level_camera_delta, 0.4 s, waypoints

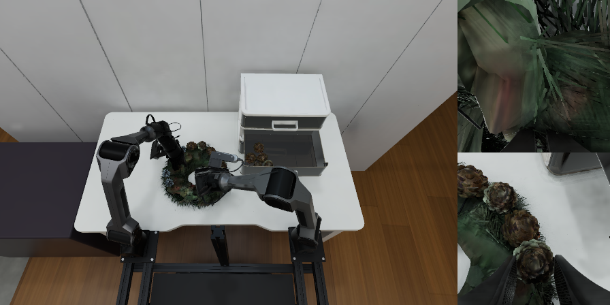R -23 920 431, 20 81 54, 97 -7 -25, 30. L -187 990 497, 34 92 -22, -12 27 96, 2. Camera 1040, 1 87 49, 100 -1 0

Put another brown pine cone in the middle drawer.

R519418507518495516470 L489524485495502505501
